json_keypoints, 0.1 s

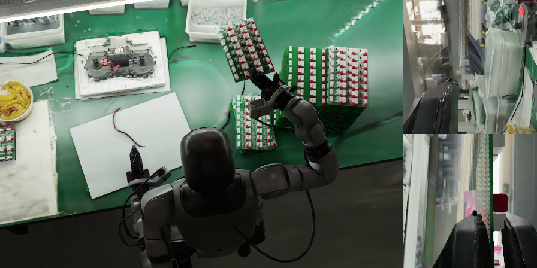R 285 -147 345, 81 57 -9, 8 4 100, 8. L 193 190 138, 100 1 -1, -1 -1 -100, 35. Camera -271 75 1504, 33 -6 -94, -17 -99 0
{"right": {"points": [187.2, -215.4, 355.6, 283.8, -147.1, 331.2, 286.0, -145.9, 358.8]}, "left": {"points": [72.7, 189.2, 139.1, 192.6, 189.7, 110.9, 192.9, 190.1, 165.8]}}

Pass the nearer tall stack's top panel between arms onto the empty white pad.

{"right": {"points": [213.8, -170.0, 328.0, 302.2, -90.7, 308.6, 303.7, -90.0, 328.5]}, "left": {"points": [72.8, 189.3, 139.0, 192.6, 189.7, 111.2, 192.9, 190.2, 165.4]}}
